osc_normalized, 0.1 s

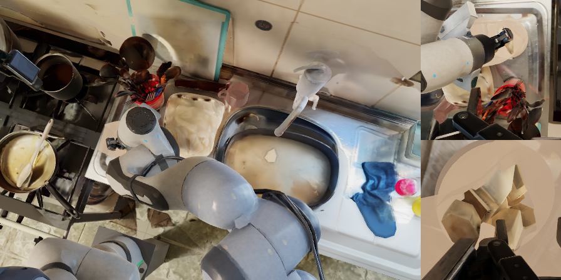R 342 323 238, -5 30 -95, -49 82 28, 45. L 332 434 694, -10 -23 -97, 0 97 -24, 88. Camera 186 -1 1368, 22 7 -97, 30 -95 0

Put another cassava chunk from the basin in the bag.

[-0.001, -0.001, -0.002, 0.000, 0.000, 0.000, -0.03, 0.000, 0.000, 0.000, 0.000, 0.000, 0.000, -1.00]
